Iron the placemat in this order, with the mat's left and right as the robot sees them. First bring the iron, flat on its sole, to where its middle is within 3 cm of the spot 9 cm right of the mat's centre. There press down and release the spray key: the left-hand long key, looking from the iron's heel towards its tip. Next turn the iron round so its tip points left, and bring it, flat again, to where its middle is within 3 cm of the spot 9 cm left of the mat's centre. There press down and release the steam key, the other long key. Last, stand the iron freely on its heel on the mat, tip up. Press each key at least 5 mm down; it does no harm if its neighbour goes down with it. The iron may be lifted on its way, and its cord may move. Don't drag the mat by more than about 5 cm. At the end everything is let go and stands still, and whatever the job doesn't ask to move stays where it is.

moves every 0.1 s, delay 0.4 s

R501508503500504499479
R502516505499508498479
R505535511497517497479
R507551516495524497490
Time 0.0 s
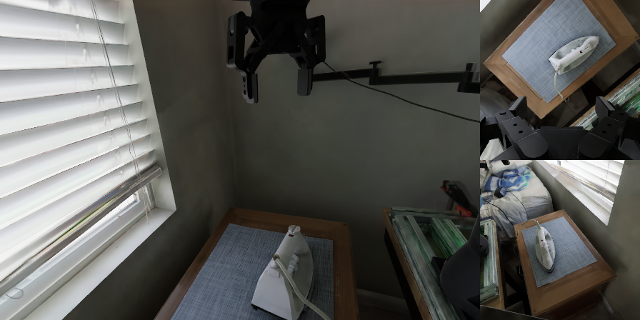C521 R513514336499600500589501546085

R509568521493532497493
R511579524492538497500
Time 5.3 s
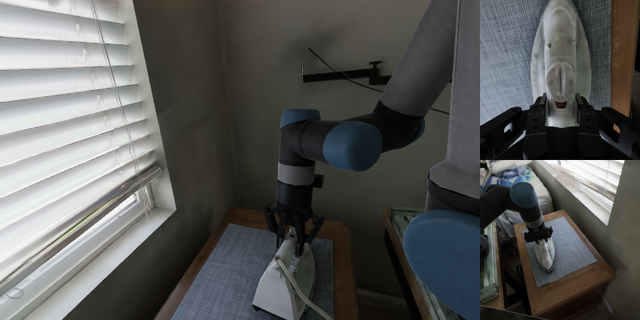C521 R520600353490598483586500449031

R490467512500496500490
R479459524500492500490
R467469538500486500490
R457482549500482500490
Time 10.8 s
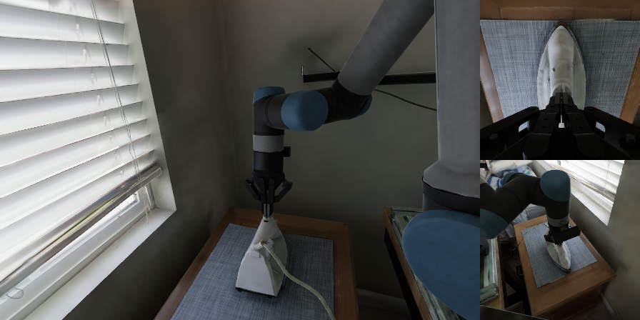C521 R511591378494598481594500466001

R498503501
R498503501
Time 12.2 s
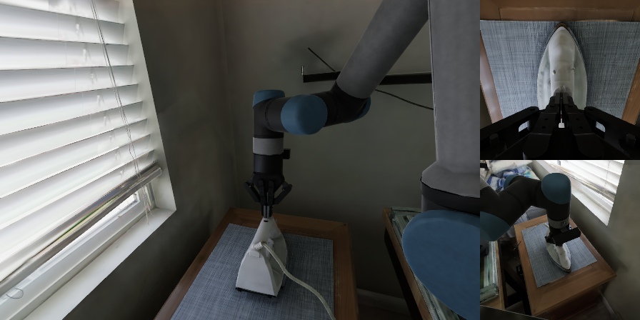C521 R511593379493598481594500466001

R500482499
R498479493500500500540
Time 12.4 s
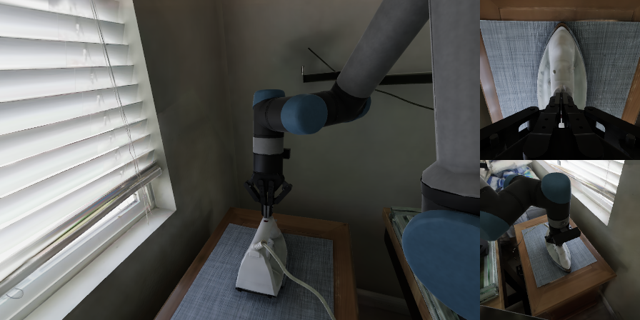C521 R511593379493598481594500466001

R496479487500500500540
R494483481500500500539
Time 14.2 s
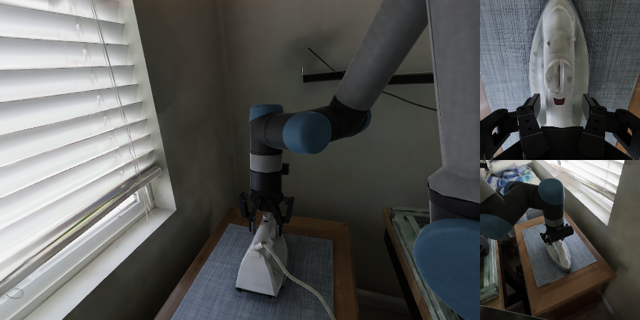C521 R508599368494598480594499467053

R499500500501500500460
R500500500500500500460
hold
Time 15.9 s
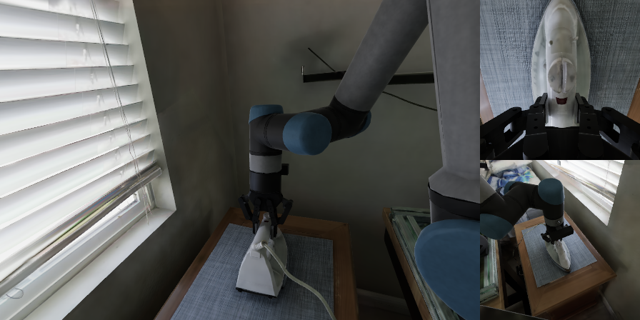C521 R508599368494598481594500467031

R491482476501440501490
R490489474501433501490
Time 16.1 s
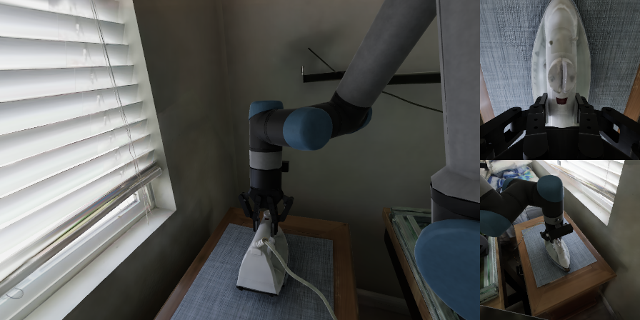C521 R508597367494598481595499467031

R489493472500430501490
R488495472500428500490
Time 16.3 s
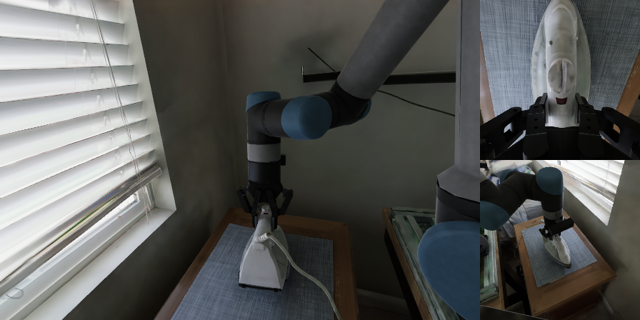C521 R508591365497598480598499480031

R488496471500428500490
R488497471500428500490
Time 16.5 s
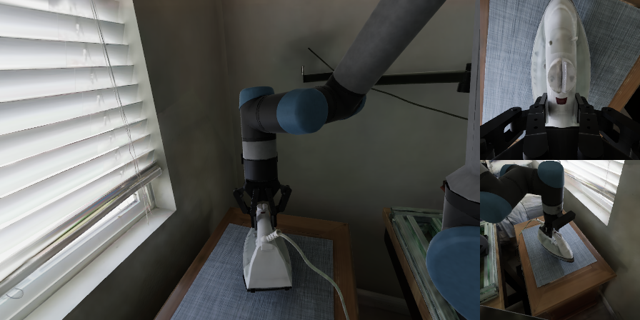C521 R507589362501598480600499504031

R488498471500427500490
R488498471500427500490
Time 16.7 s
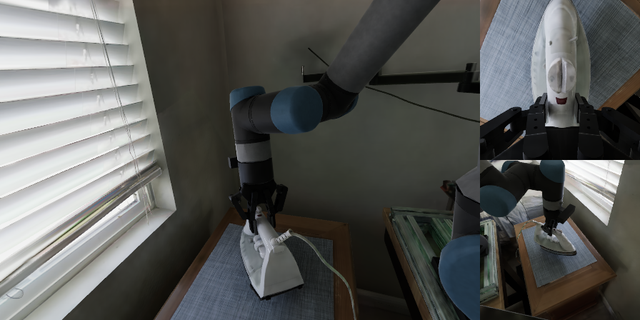C521 R506589360505598480597500525031

R488498471500427500490
R487498471500427501490
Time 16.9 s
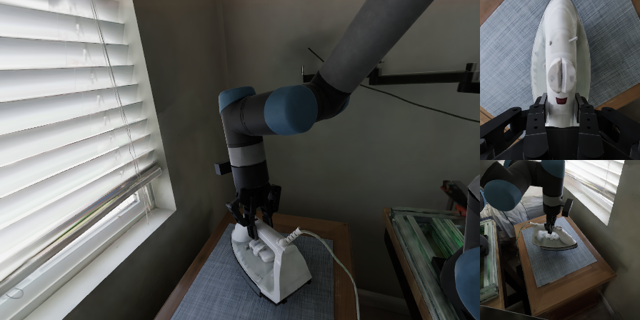C521 R505588356511598483585500553031

R487498471500428500490
R487498471500428501490
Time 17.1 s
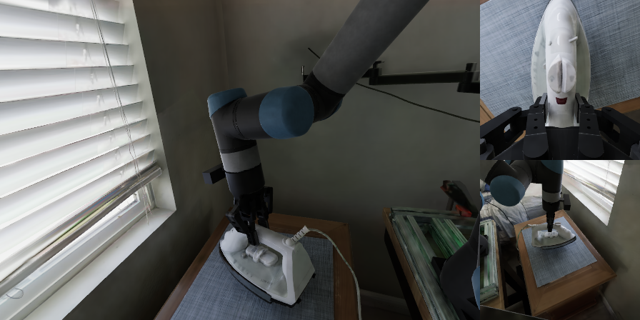C521 R504588351516598488559500580031

R487498471501428501490
R487498471501427501490
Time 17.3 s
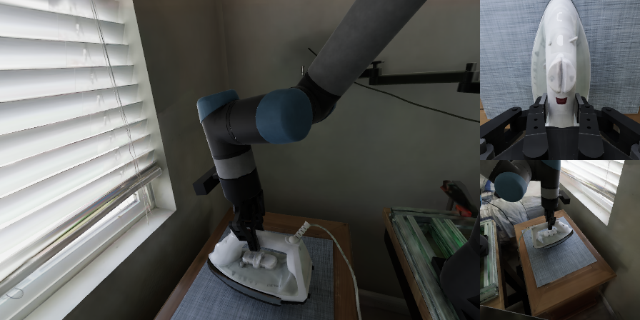C521 R502588348519598493532500595031

R487498471501427501490
R487497470501427501490
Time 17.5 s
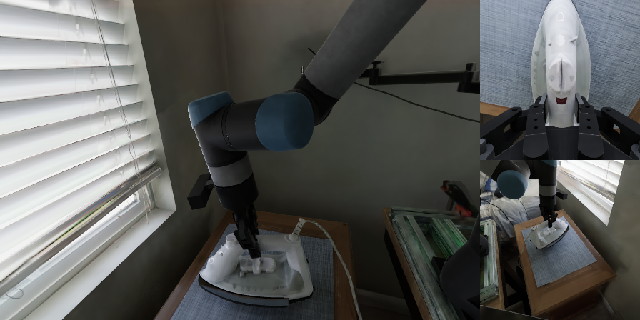C521 R501588344520598499502501600031

R487501472501432500490
R488504474501437500490
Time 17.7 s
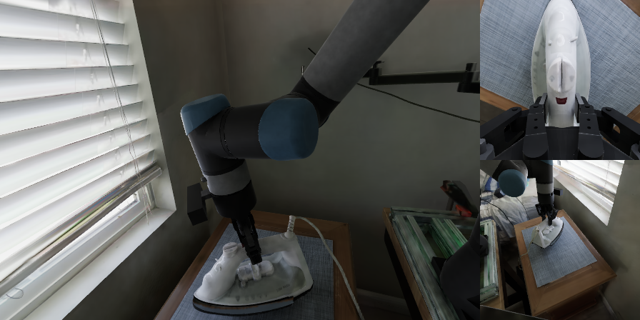C521 R500588341520598503480501598031

R490512481501453501490
R493519487501468501490
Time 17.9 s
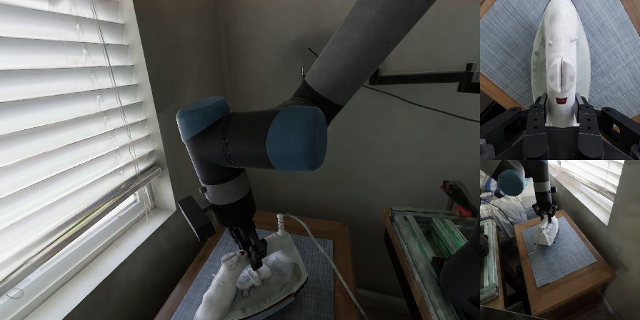C521 R498589337517598510445501583031

R495517493501481501490
R497513497501490500490
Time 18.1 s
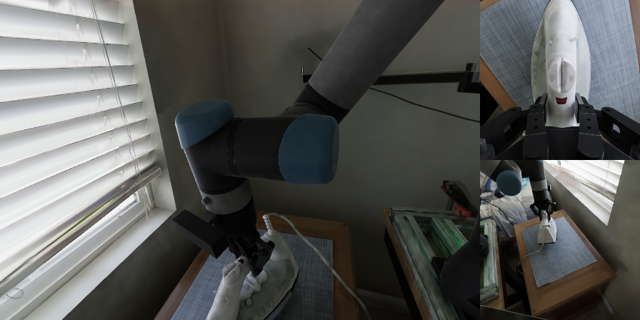C521 R497589333513598515423501564031

R498507499500495500490
R498503500
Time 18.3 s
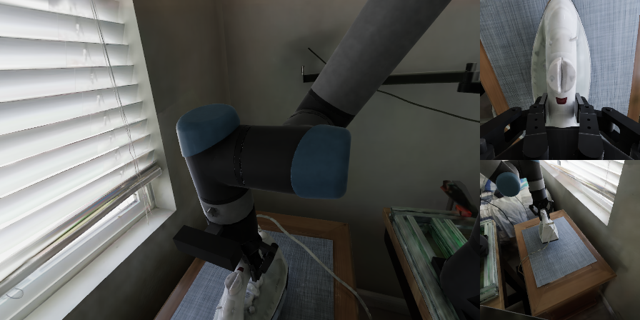C521 R496590331509598517411501545031

R498501501
R498500501
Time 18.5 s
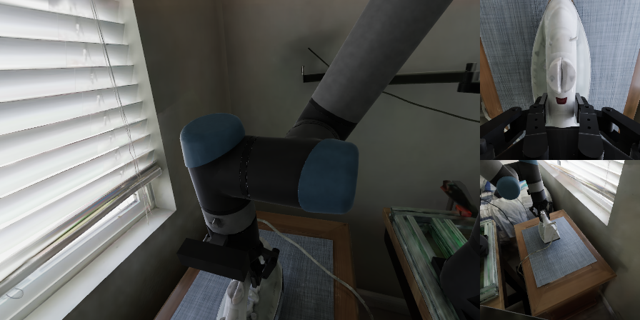C521 R495592330508598518407500538031

R498499501
R498499501
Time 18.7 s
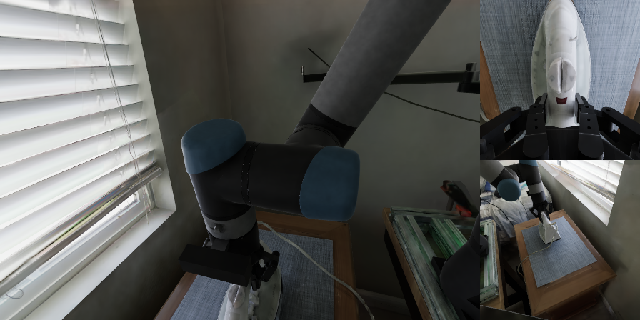C521 R495594329507598519406500534031

R498499501
hold
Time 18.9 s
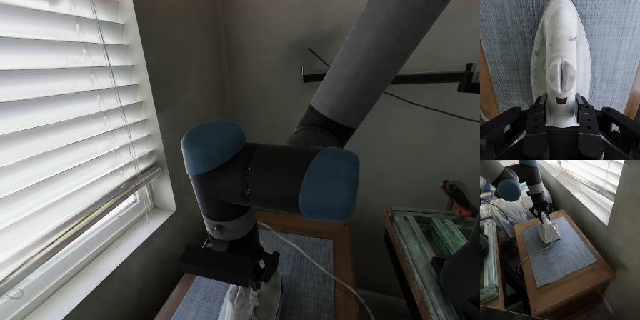C521 R495594329507598518406501534031

hold
hold
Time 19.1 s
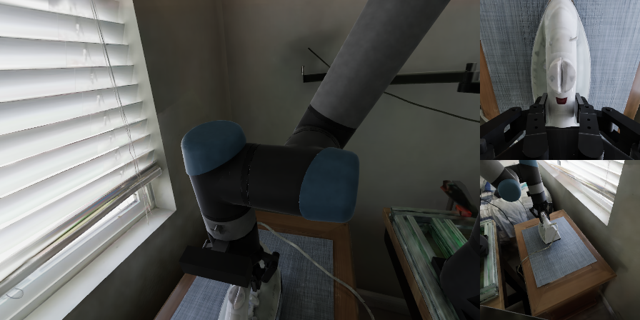C521 R495594329507598518406501533031

R500506500
R501512500
R501517500
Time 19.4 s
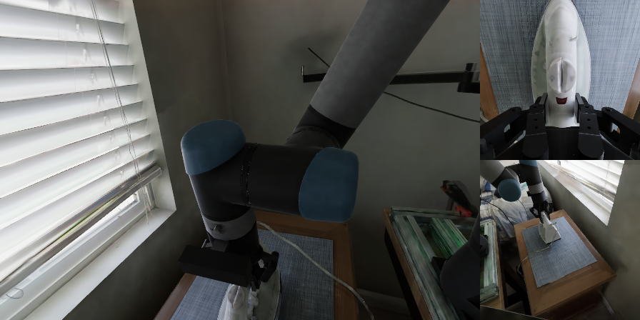C521 R495594329507598518406500533031

R501520500
R502516499
R502511499
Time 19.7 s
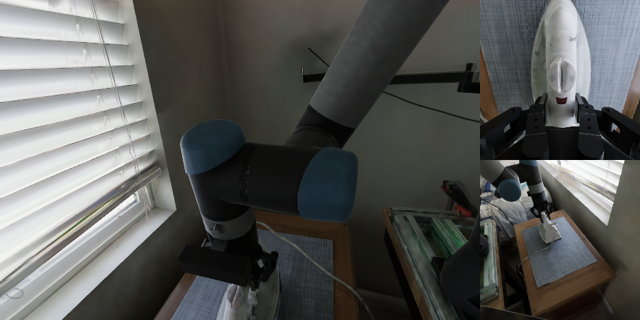C521 R494594329507598519406500533031

R502507499500500500520
R502504499500500500520
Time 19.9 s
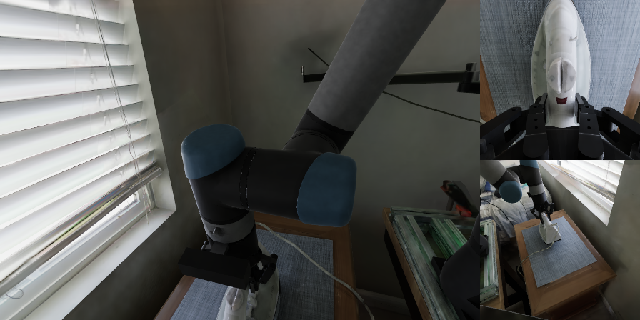C521 R494596329507598519406500533031

R502493497500500500520
R502483494500500500520
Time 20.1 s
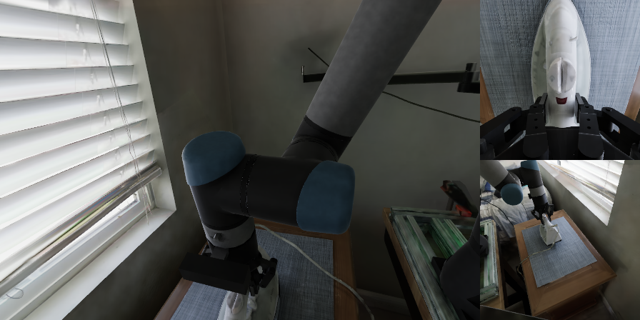C521 R494598330506598519406500533031

R499468488500500500514
R497455482
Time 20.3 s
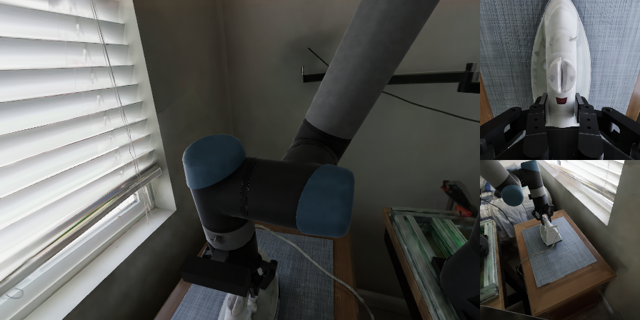C521 R494599330506598519406500533031

R491461473500500500460
R487470466500500500460
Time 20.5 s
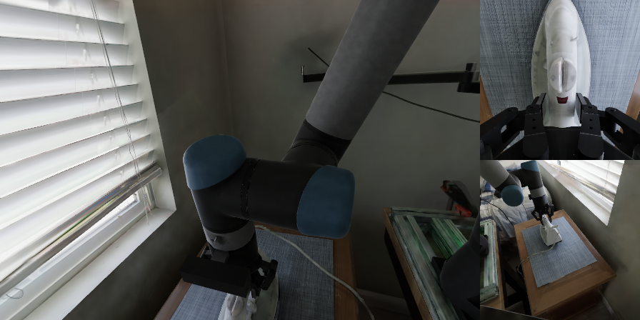C521 R494598330506598519406499533043

R488487470500500499460
R490501476
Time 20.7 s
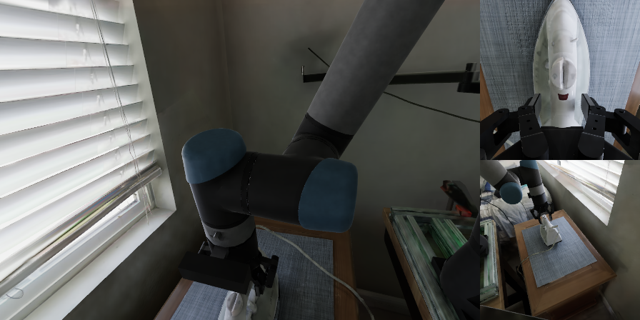C521 R494596329506598519406499533051

R494506484500500499464
R497507490500500499478
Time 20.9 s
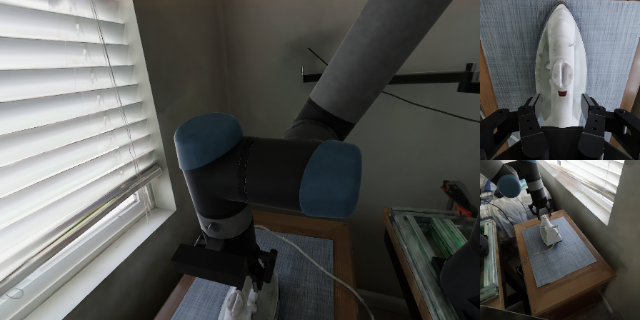C521 R493590326506598519406499533050

R499505494500500500490
R500503497500500500490
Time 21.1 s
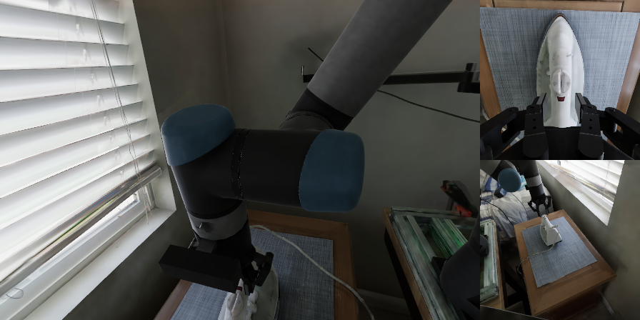C521 R491588322506598519406499534029

R501502498
R502501498
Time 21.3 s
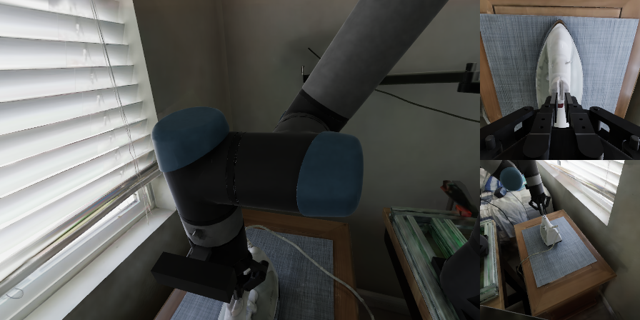C521 R490588320506598519406499534011

R502501498
R502501499
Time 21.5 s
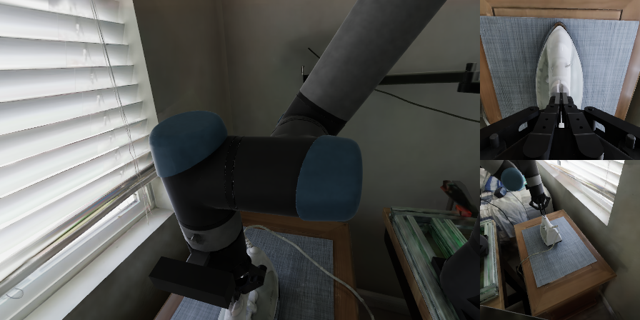C521 R489589319506598519406499534001

R502501499
hold
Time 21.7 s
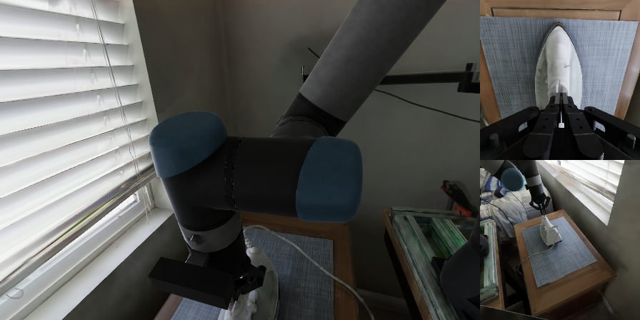C521 R489589319506598519406499534001

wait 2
R500501501
R499501501
R498502501
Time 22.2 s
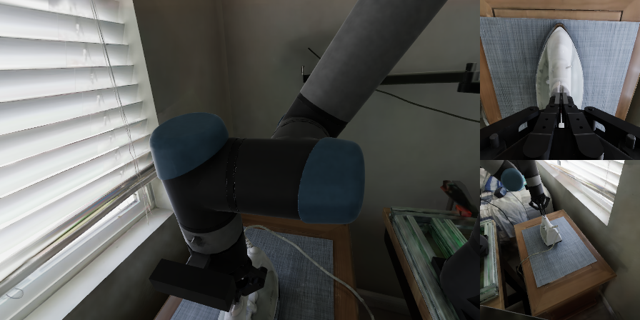C521 R490589319506598519406499534001

R497502501
R496502502
R495502502
R495502502
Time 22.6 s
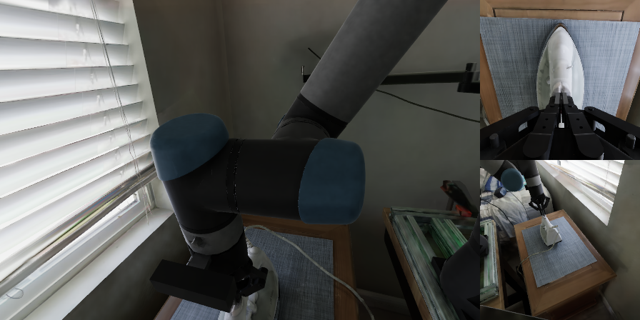C521 R490590319506598519406500534001

R495501502
R496502502
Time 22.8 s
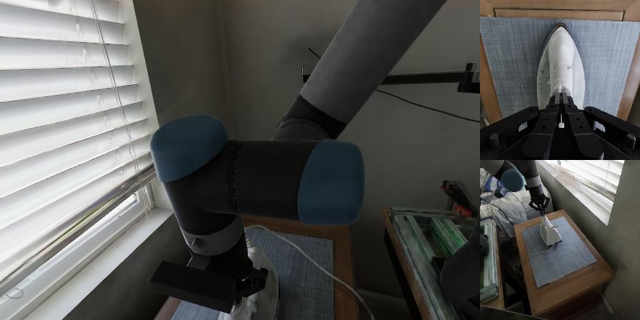C521 R490590319507598519406500534001

R496502502
R497502502
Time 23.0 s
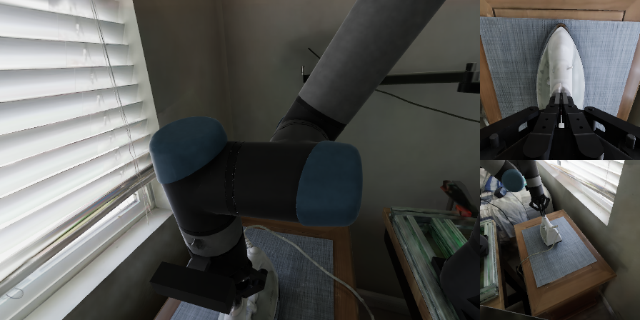C521 R490590319507598519406500534001

R497502502
R497502502
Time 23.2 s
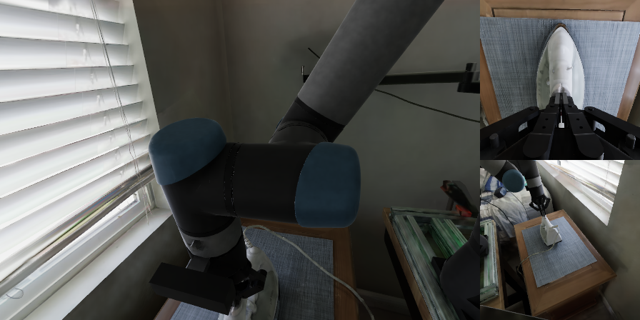C521 R490591319507598519406500534001

R497503501
R498503501
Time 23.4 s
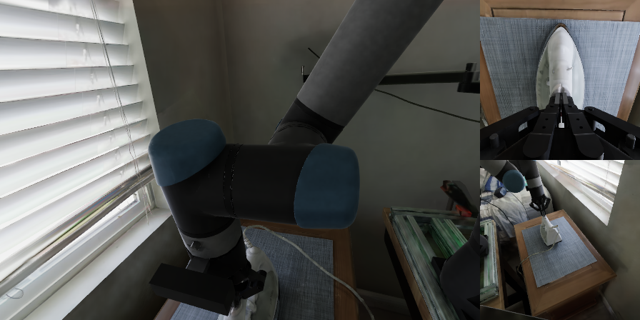C521 R490591319507598519406500534001

R498503501
R498503501
